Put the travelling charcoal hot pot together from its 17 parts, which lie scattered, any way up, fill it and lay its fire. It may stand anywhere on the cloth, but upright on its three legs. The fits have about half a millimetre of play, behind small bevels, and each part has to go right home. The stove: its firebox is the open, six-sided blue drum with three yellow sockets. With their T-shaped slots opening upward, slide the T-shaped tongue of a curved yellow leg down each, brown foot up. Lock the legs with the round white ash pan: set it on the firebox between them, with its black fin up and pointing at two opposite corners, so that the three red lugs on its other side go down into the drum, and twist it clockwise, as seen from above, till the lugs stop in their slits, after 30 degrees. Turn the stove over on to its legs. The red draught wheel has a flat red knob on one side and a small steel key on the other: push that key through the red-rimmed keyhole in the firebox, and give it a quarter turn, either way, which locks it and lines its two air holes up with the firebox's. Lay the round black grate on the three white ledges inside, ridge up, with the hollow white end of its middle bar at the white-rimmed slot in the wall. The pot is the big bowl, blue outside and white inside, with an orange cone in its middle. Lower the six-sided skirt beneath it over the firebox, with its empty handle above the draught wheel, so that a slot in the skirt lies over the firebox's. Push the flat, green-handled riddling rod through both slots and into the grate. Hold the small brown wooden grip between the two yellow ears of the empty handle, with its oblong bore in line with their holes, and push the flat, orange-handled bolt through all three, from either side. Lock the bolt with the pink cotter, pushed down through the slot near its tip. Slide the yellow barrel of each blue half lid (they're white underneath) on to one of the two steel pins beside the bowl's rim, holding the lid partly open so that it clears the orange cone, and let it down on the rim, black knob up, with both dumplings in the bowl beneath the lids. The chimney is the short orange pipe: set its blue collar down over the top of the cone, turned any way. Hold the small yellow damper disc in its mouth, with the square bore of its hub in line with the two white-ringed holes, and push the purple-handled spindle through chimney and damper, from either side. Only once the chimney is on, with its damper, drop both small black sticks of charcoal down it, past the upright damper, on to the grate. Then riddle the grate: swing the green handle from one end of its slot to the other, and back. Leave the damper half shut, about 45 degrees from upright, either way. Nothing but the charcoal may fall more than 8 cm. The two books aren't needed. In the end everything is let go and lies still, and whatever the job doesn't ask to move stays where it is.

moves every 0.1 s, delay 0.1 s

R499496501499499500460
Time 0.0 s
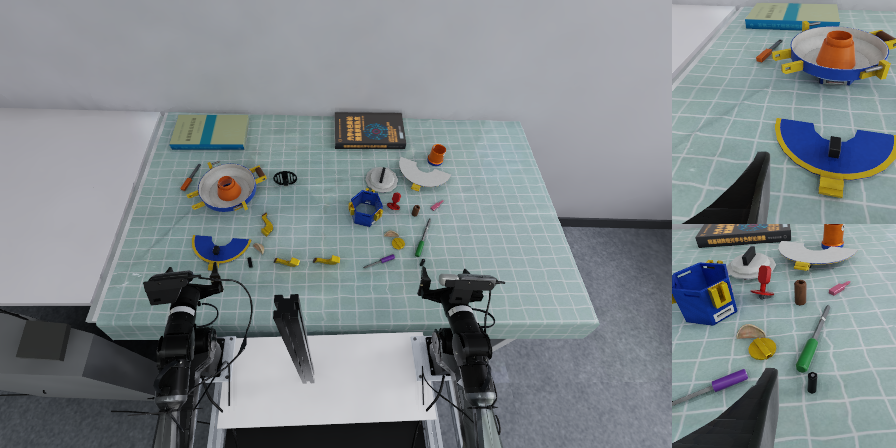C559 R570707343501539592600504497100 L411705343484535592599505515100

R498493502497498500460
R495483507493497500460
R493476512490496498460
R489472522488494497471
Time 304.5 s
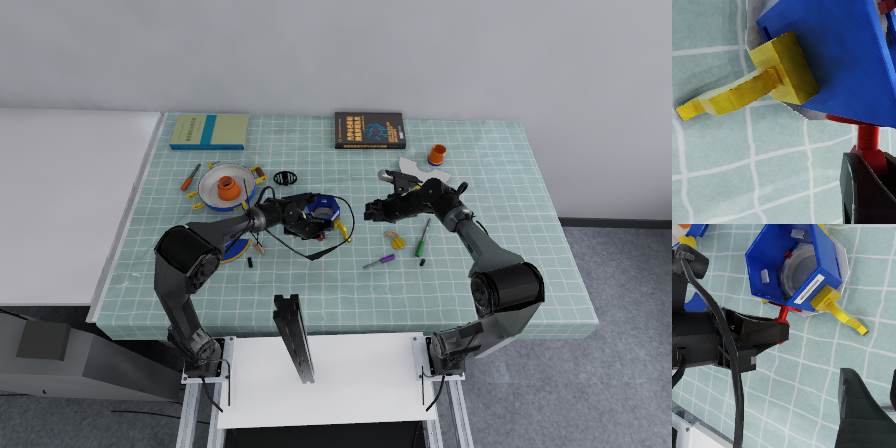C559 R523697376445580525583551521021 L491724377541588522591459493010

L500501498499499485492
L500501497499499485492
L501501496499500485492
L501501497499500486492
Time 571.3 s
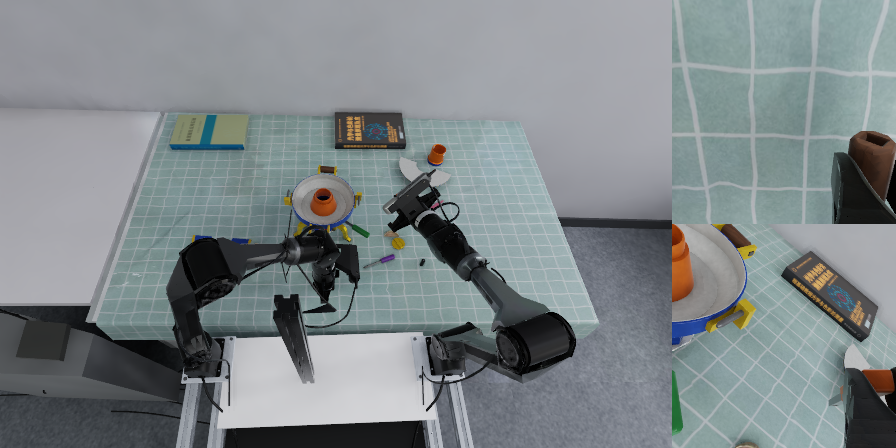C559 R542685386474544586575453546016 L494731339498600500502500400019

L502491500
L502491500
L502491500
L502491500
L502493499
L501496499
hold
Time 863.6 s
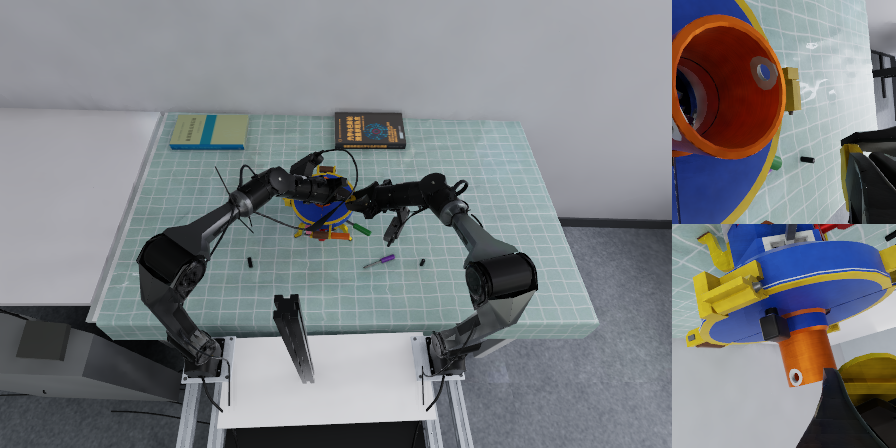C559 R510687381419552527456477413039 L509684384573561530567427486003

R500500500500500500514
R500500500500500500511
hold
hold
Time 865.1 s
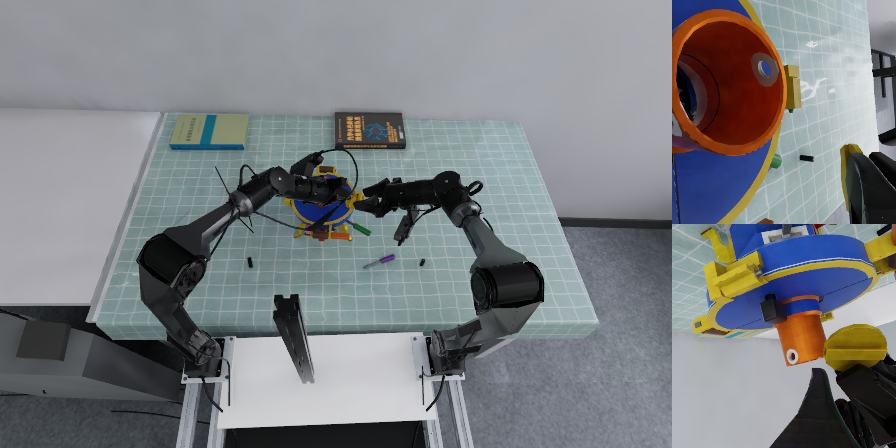C559 R516681379418551527457477413051 L509684384573562530567427487003

R509499498
R505501499
R503502500
R503502500
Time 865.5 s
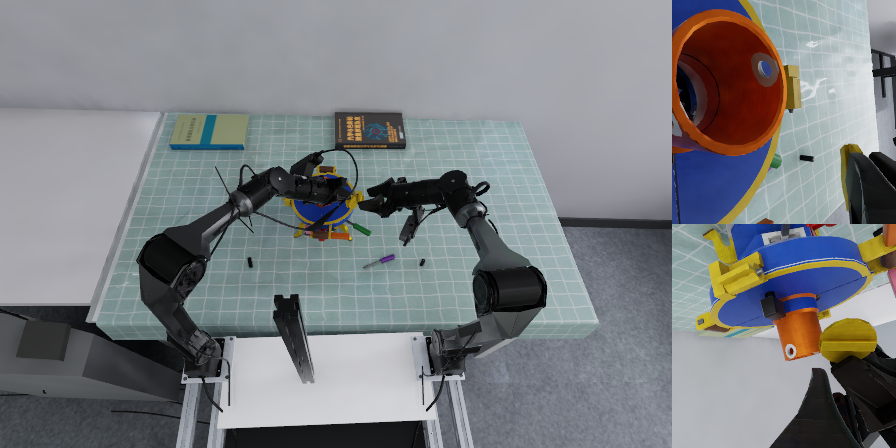C559 R518680378418551527457477413051 L509684384573562530567427487003

R503502500
R503502500
R503502500
R503502500
R503502500
R502501501
hold
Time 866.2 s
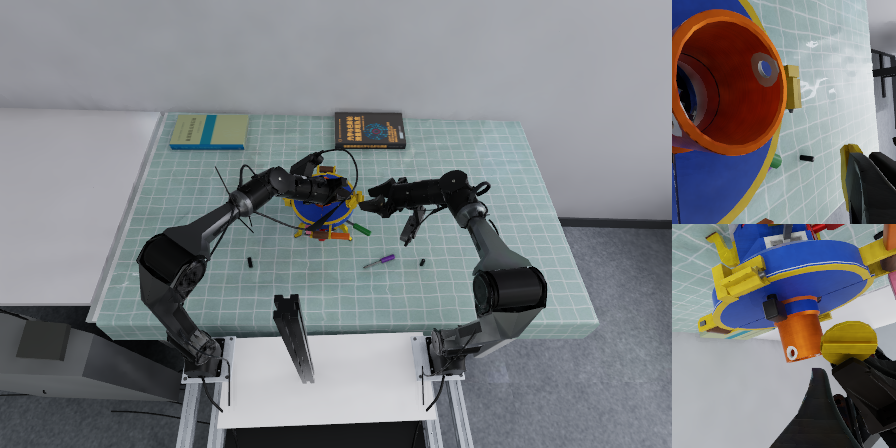C559 R519680378419552527457477413051 L509684384573562530567427487003

hold
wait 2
R503506500501499498484
R505510501501498496484
R511521502503494493492
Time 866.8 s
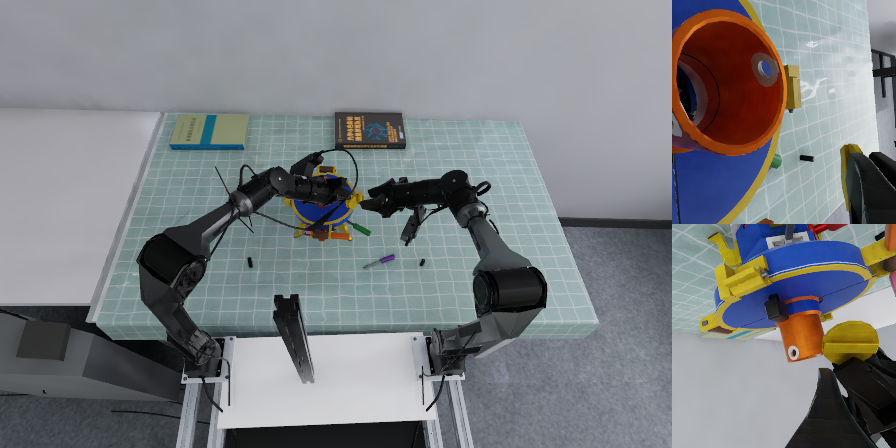C559 R519681378419552527456478413040 L509684384573562530567427487003

R516532502504491490500
R520540501505489489500
R522544498505487488500
R519538497503488490500
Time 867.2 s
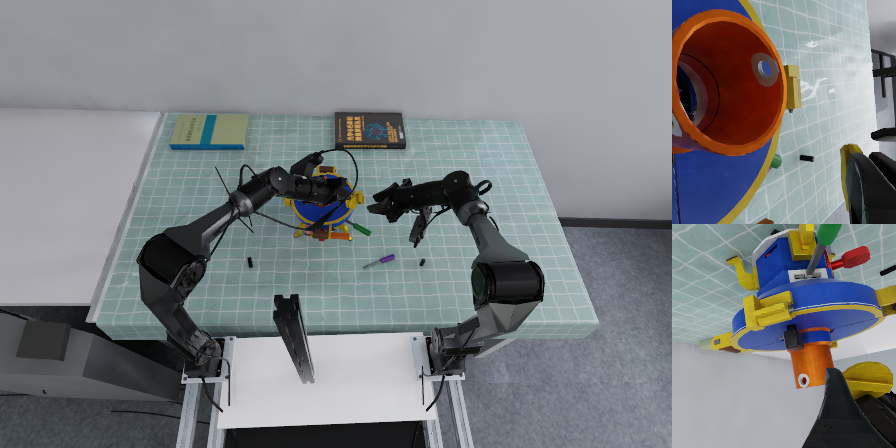C559 R525689379423559524462487408036 L509684384573562530567427487003

R520538495503487490500
R521539492503486491500
R518535492502487492500
R519536489502486493500
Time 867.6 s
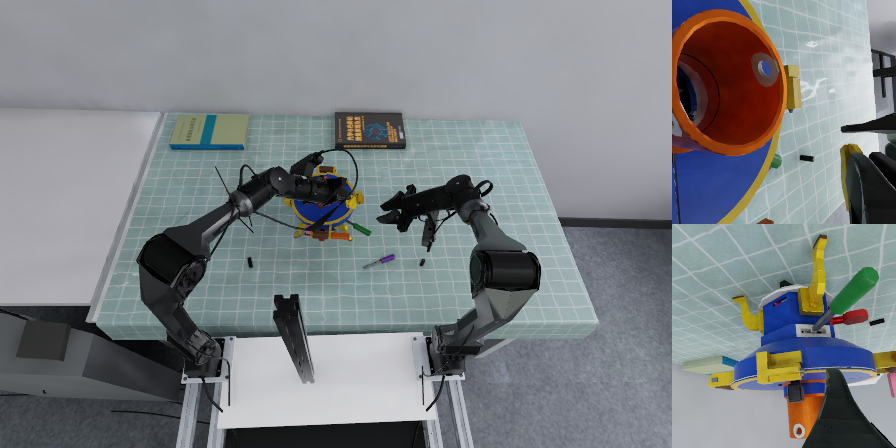C559 R532699378427566516473494404036 L509684384573562530567427487003

R521537487502485493500
R518533488502486494500
R517532486501485495500
R516530485501485496500
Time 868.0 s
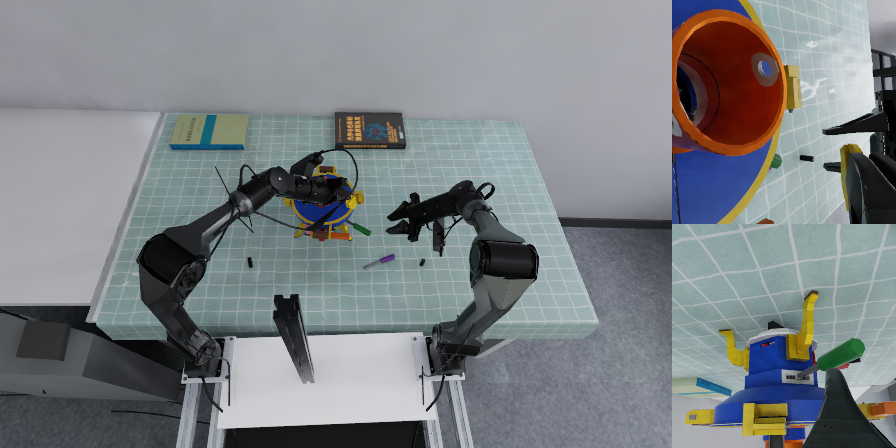C559 R538709375430571509487499401036 L509684384573562530567427487003

R516529484500486497500
R511521487500490498500
R509518487500491499500
R507516488500491499500
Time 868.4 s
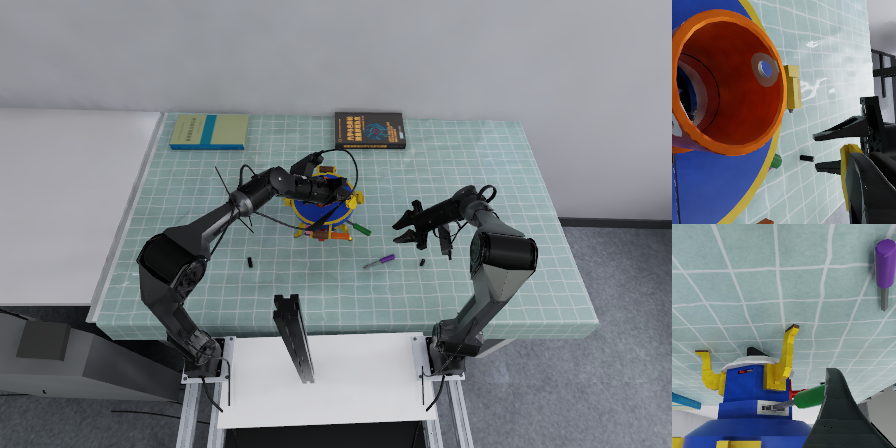C559 R543716372432573501499501400036 L509684384573562530567427487003

R507516488499491499500
R506515488499492499500
R505513489499493500500
R504511490499495500500
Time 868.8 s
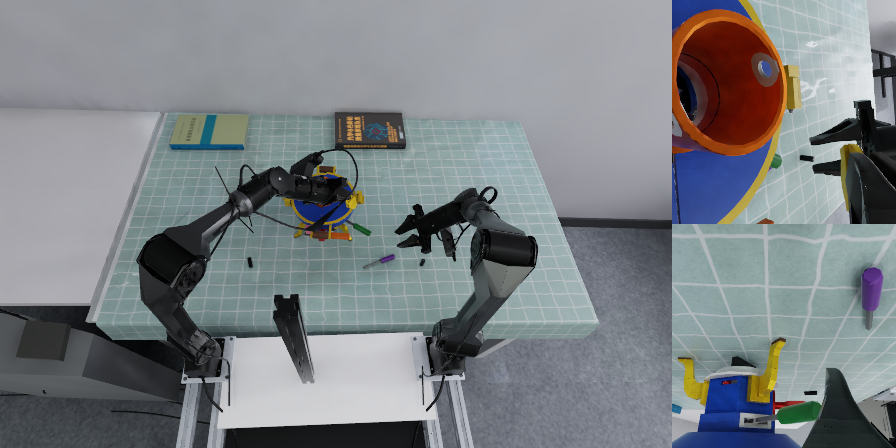C559 R546719370433574497507502400036 L509684384573562530567427487003

R503511490499495500500
R503511490498495500500
R504511490498494500500
R503509491498496500500
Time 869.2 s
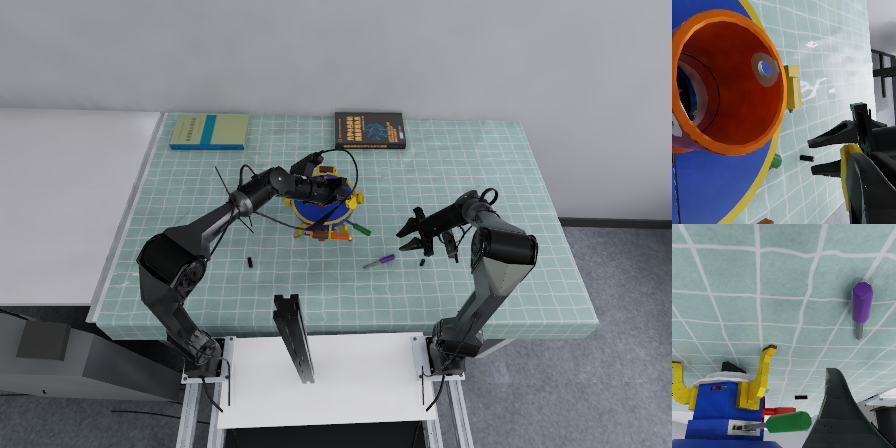C559 R547721369433574495511503401036 L509684384573562530567427487003

R501507493499497500500
R499506494
R499505494
R499505495
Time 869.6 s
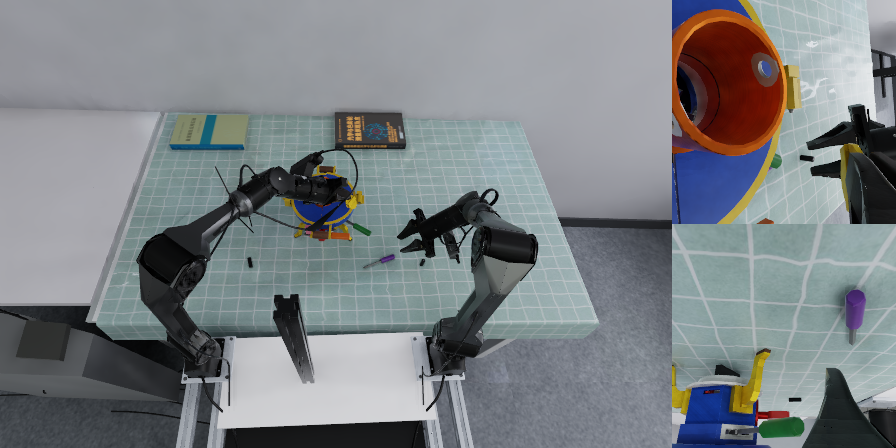C559 R548722368434575493513502401036 L509684384573562530567427487003

R499505495
R499505495
R499505495
R499505495
R499505495
R499504497
R500503498
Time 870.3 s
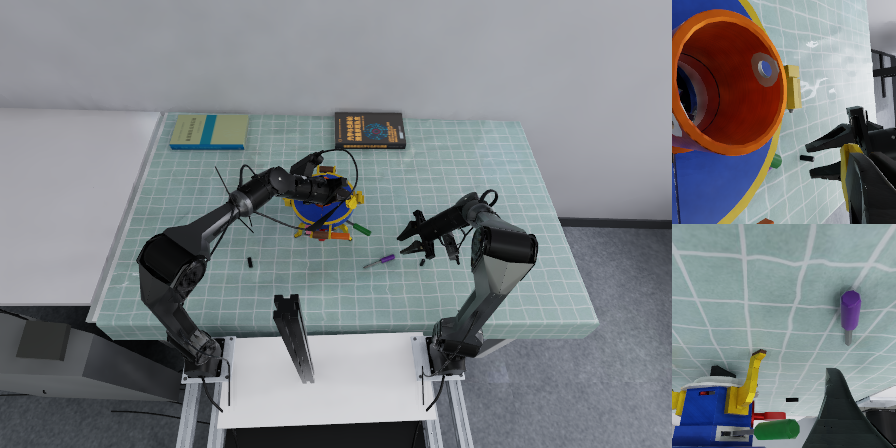C559 R548722367434574492514502401036 L509684384573562530567427487003

R500502499
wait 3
R500504500
R500506501
R500512501
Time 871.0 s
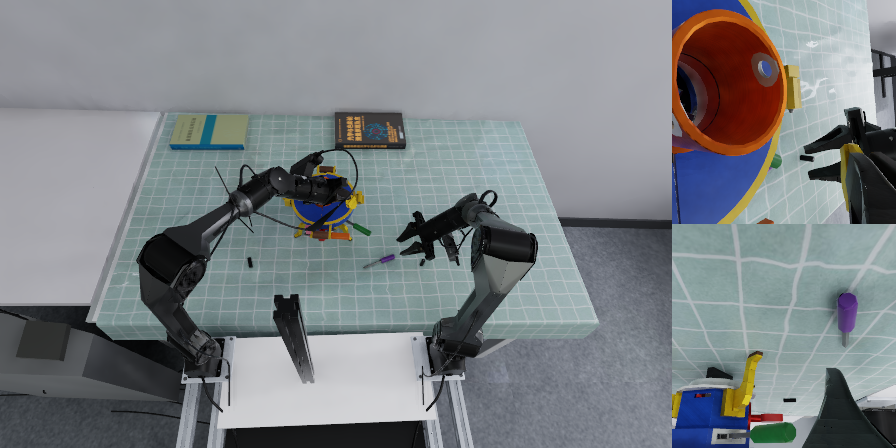C559 R547723366433574491514501401036 L509684384573562530567427487003

R500517502
R498520503501500499500
R497521504
R498514505
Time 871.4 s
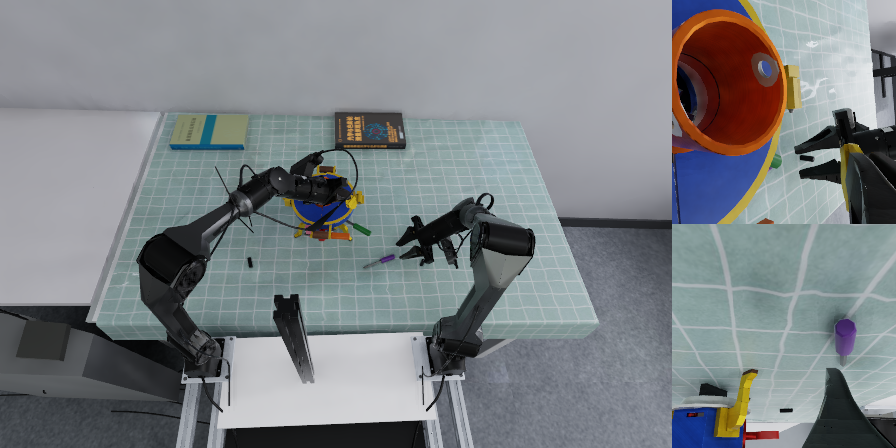C559 R548729366434575490515500401036 L509684384573562530567427487003

R494512504
R492511503
R492510502
R492508502
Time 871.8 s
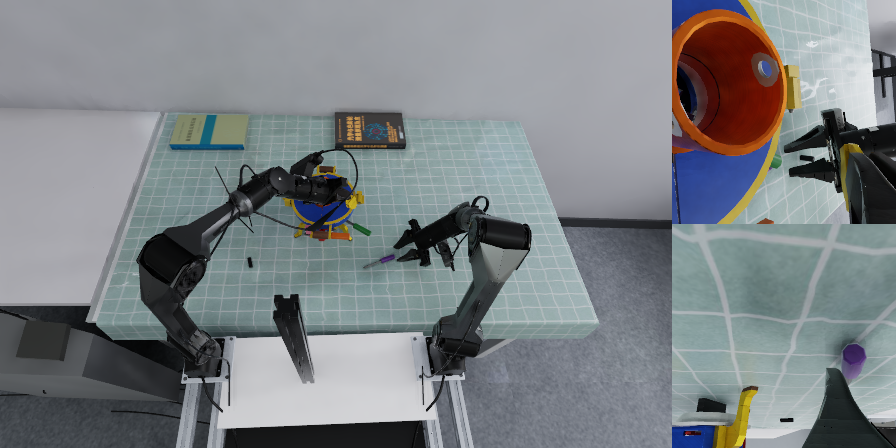C559 R547734366435575490516501401036 L509684384573562530567427487003

R492507502
R492507502
R494505502
R494505503
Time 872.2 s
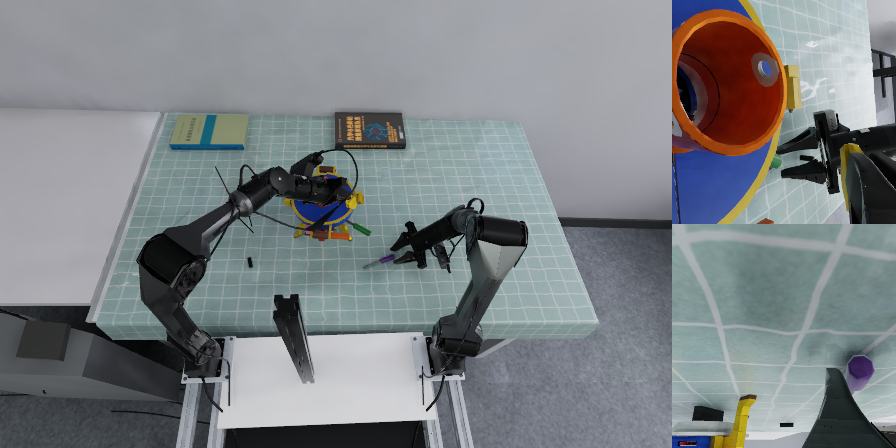C559 R545736366435575490516501401036 L509684384573562530567427487003

R493505502
R494504502
R495503502
R497502503
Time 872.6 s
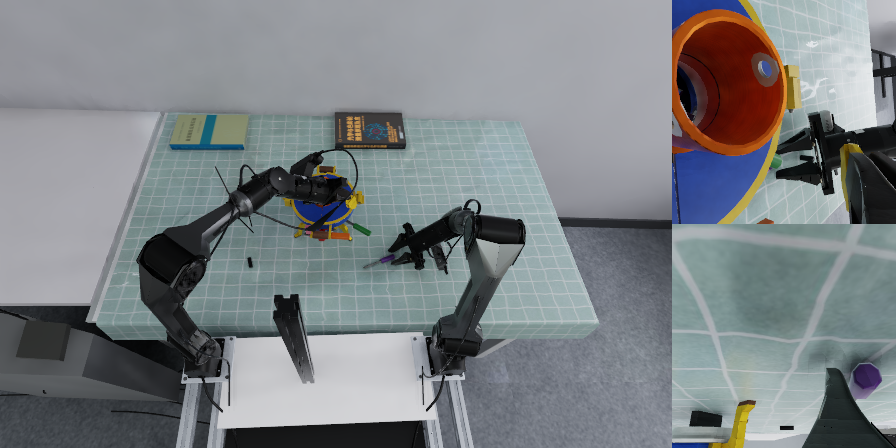C559 R543738366435575490516501401036 L509684384573562530567427487003

R498501503
R498500502
R498500502
R498500502
R498499503
R498499503
R498499503
R498499503
R498499503
R499499503
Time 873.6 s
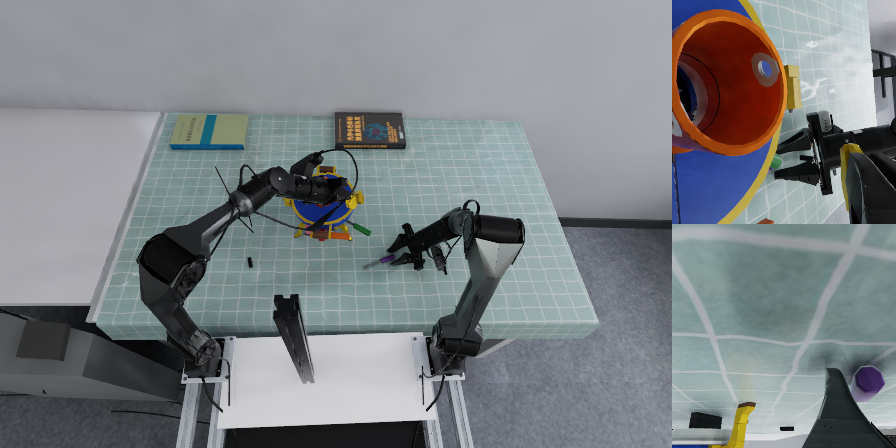C559 R543738366434575490515501401036 L509684384573562530567427487003

R499500502
hold
hold
hold
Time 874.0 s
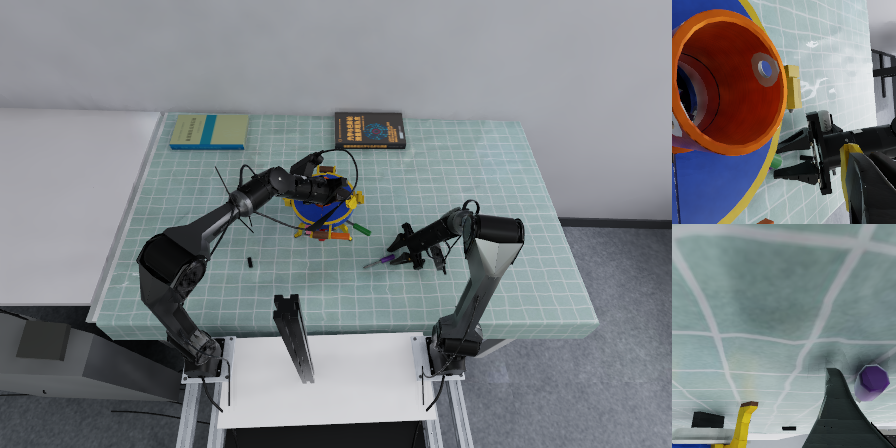C559 R543738366434575491515501401036 L509684384573562530567427487003

hold
R500500501500500500464
R500500500500500500464
R500500500500500500479
R500500500500500500485
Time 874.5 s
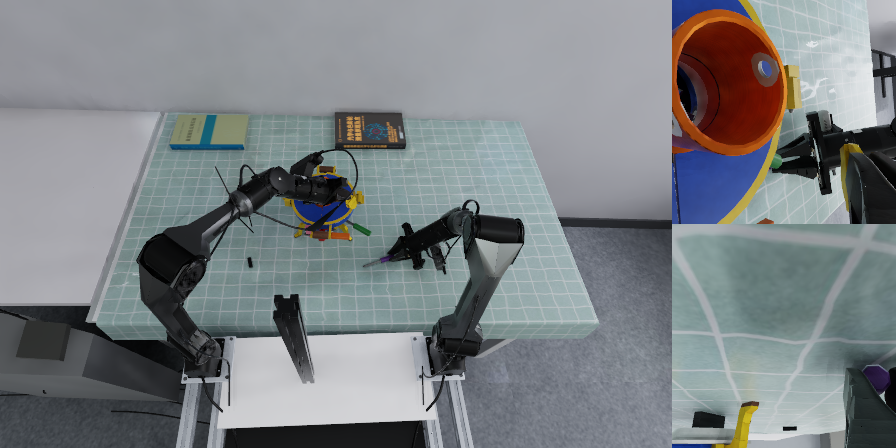C559 R543738366434575491515501401015 L509684384573562530567427487003

R500500500500500500485
R500500500500500500485
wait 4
R501497501
R503494501
R504486501
R505478501
R505472501
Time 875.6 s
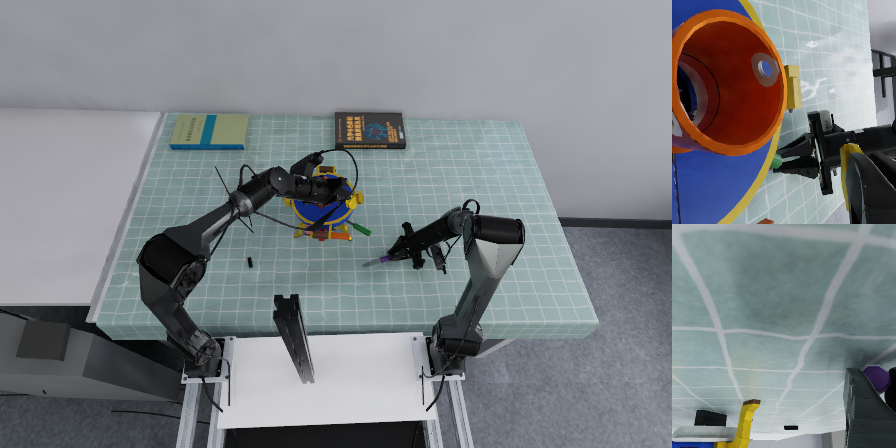C559 R543737366434575492514501401015 L509684384573562530567427487003

R506471500
R505476499
R504482499
R503488499
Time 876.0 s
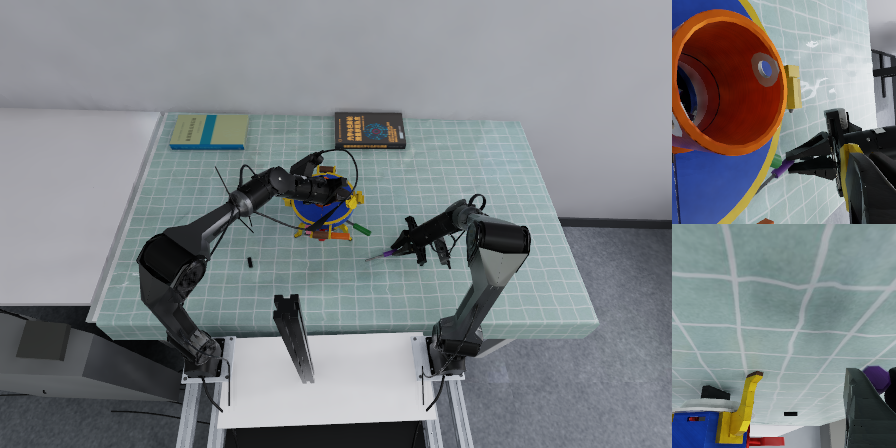C559 R544730367434575492515502401015 L509684384573562530567427487003

R503492499
R503494499
R503495500
R503495500
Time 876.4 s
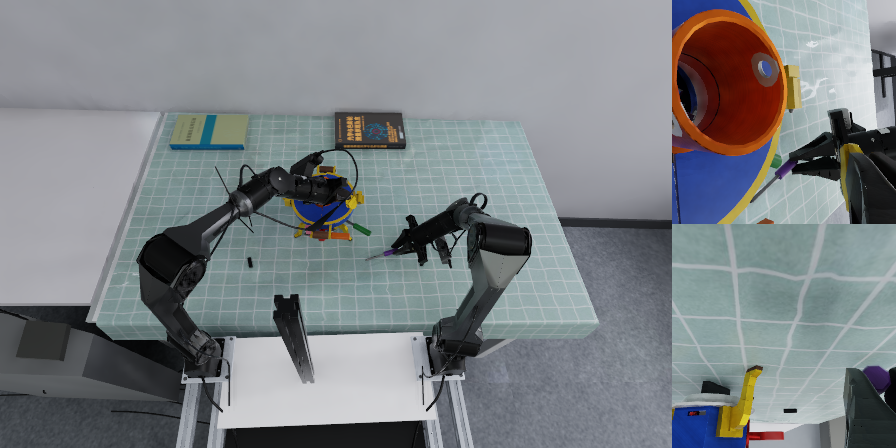C559 R544728367434575491514501401015 L509684384573562530567427487003

R503495500
R502495499
R502495499
R502496500
R502497500
R501497500
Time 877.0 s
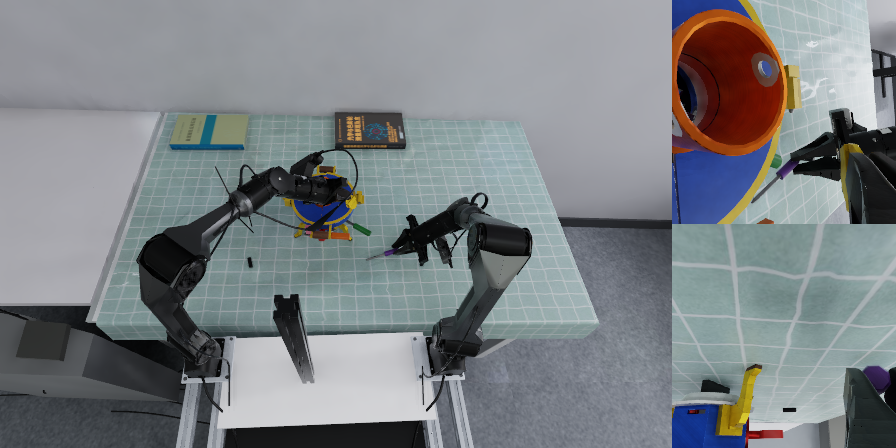C559 R544728367434575491515501401015 L509684384573562530567427487003

R501497500
R501497500
R501497500
R501497500
R501497499
R501497500
R501498500
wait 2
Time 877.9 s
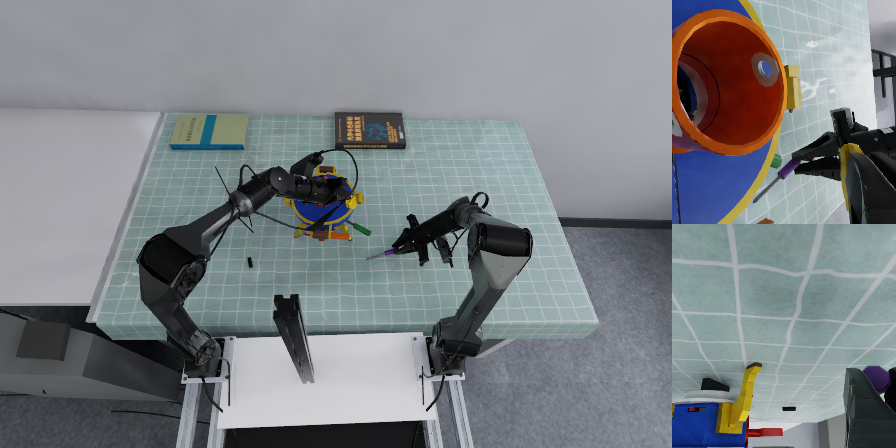C559 R544727367434575491515501401015 L509684384573562530567427487003

R501493500501501500490 L495496501501500501498
R501487501503501501490 L490491502502499502498
R500473502508500503490 L478483504503498504498
R499462503511500505490 L466473505505497505498
R497459508514499506490 L459471505507497506498
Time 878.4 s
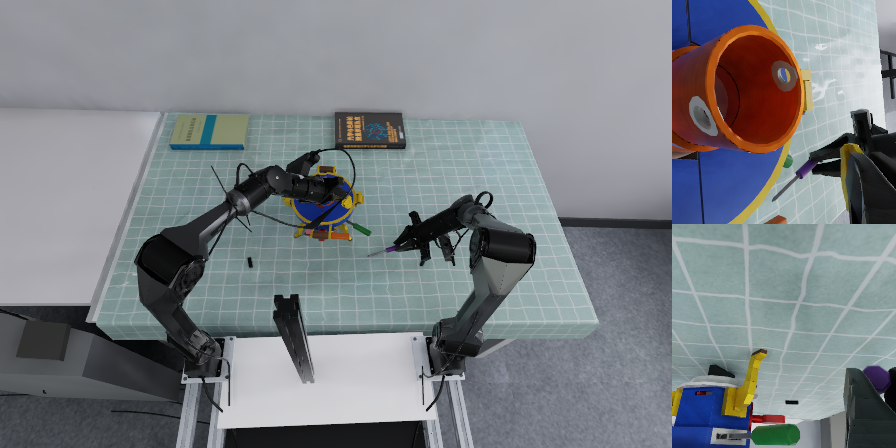C559 R545722367434575495514507401015 L505684385570564531570430487003

R494462512515498506490 L457475505507496507498
R493466516514498505490 L459481504506496507498
R490470522514498505490 L458487502505496508498
R488472528514497505490 L457491499505496509498
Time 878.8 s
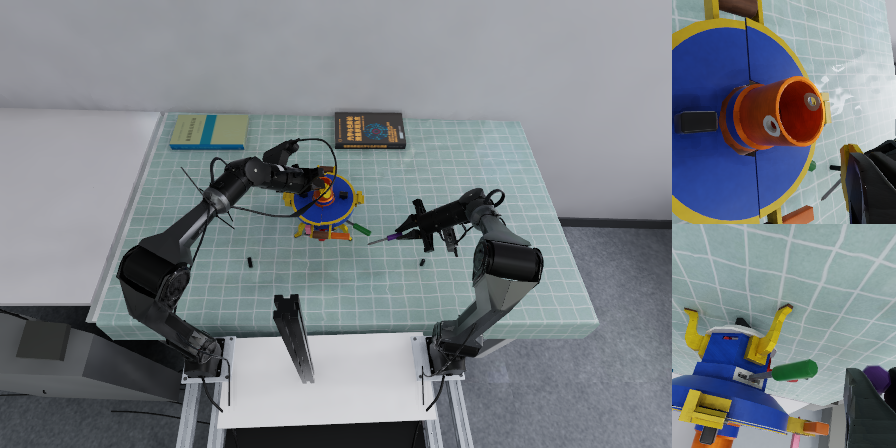C559 R544710371430571505515522404015 L491677388563567539576437485003

R486474532515496505490 L456494498505496509498
R483475534515495505490 L456498497505496510498
R481477534515495505490 L456501496505496510498
R481479534514495505490 L457503495504496510498
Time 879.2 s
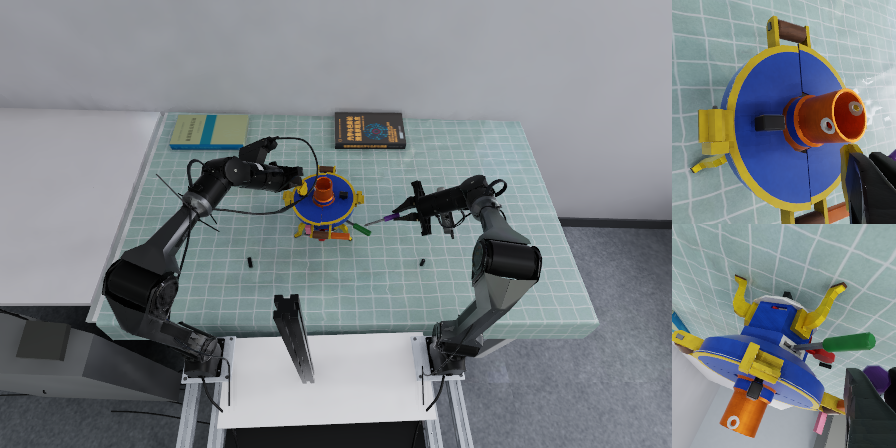C559 R541701381427567514517538409015 L476676388554571546583446486003

R481478534514496505490 L462507494504496509498
R481476535515496505490 L466510493503497508498
R481477534515496505490 L469511494503497507498
R479477534515496505490 L476508497504498505498
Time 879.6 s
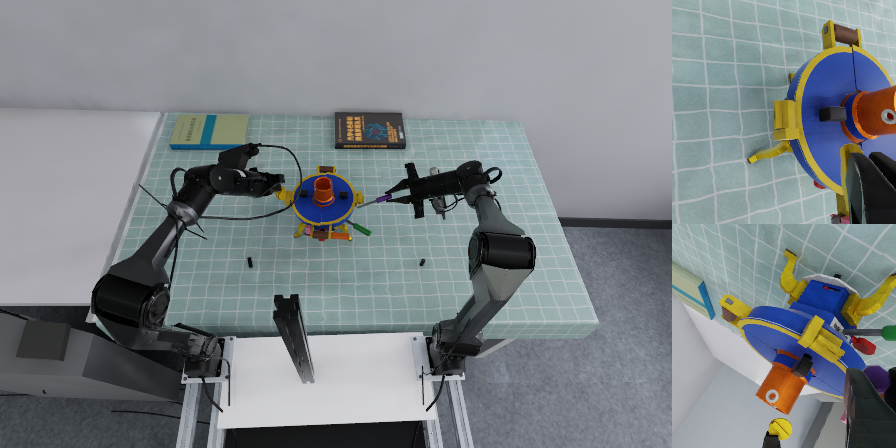C559 R535694392423561520520552417015 L463680386545575549588455489003

R479479532515497505490 L482505499504498504498
R481482528513498504490 L488502500504498503498
R482491525512498504490 L493498500503499501498
R483498522511499504490 L496496501503499501498
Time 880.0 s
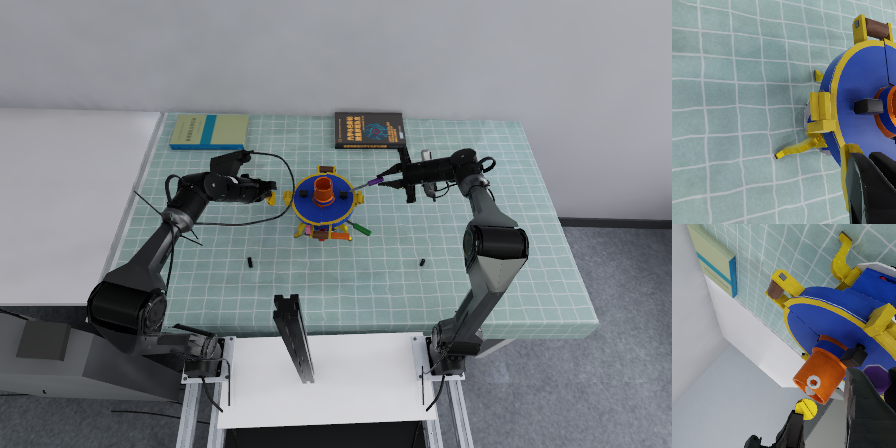C559 R529687400419554524521564426015 L458684385540576550591459490003

R488502517508500503490 L498494501503500500498
R490506511505500502490 L499494501
R491507507503501501490 L499494501
R491508504 L500495500
